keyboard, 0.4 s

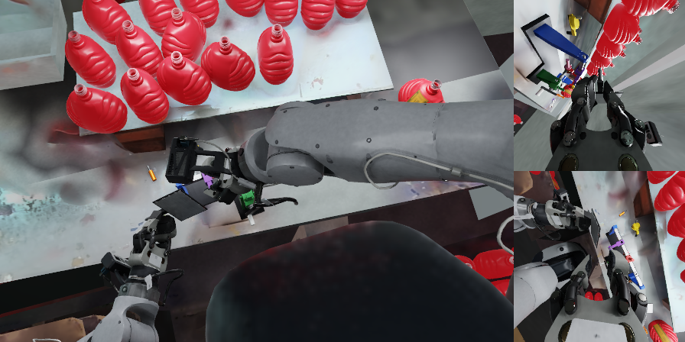R -84 722 218, -58 82 1, 9 5 99, 30. L -204 848 182, 11 22 97, -50 -83 25, 9. Camera 1042, 0 95 32, 100 0 0

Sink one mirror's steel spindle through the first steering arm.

R> a34 f2 s10 k2 q16 l1 L> d8 r11 s2 i8 q8 l11 x9
